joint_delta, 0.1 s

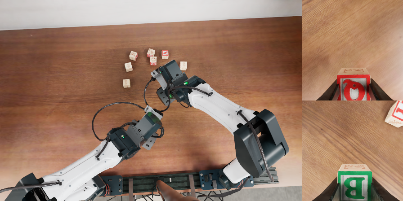R joints 31 100 66 -31 -1 -4, 342 -37 95, 34 24 -91, 58 -82 0, 29. L joints -52 72 40 -32 -8 -15, 190 40 97, 37 -26 -89, -58 -81 -1, 29. Camera 23 31 897, 34 -1 -94, -6 -100 -1

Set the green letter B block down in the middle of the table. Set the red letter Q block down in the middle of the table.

R528572508548470437471 L466597497582525547471
